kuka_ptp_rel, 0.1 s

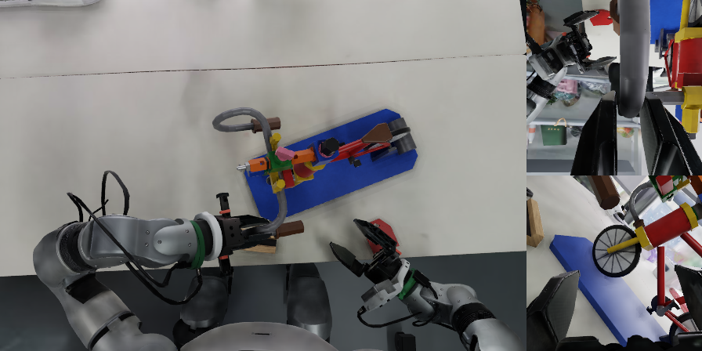R joints -9 -80 60 7 -22 -57 -52, 188 -143 92, 61 79 2, 52 -41 75, 70. L joints -68 58 -18 -35 63 -76 -13, 193 0 204, 15 -77 -62, 97 24 -5, 12. Camera 176 -7 862, 15 2 -99, 3 -100 -1

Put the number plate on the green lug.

R: PTP_REL {A1 0.76, A2 -1.41, A3 1.58, A4 -1.21, A5 4.42, A6 -0.08, A7 2.02}
R: GRIP(70.0)
L: PTP_REL {A1 0.84, A2 -1.02, A3 1.96, A4 0.54, A5 3.07, A6 -1.83, A7 3.74}
L: GRIP(0.0)
